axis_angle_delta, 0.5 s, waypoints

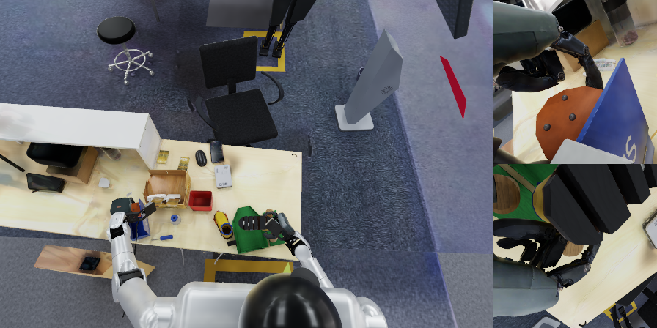R 347 -57 162, 5 85 -52, 100 -1 9, 55, tips 23 88 132, 2 164 142, -23 94 76, -48 99 82, -69 120 74. L 438 563 97, 12 3 -99, -95 -28 -12, 68, tips 19 -58 75, 12 -161 143, -18 -101 65, -33 -120 76, -54 -128 64. Camera 46 55 1357, 45 -2 -89, -1 -100 2

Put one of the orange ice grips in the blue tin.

right position: 0.0 0.0 0.0; gripper: 0.5; thumb: 0.0 -0.1 0.0; ring: 0.0 0.0 0.0
left position: 0.0 0.2 -3.5; gripper: 4.0; thumb: 0.0 0.0 0.0; index: 0.0 0.0 0.0; middle: 0.0 0.0 0.0
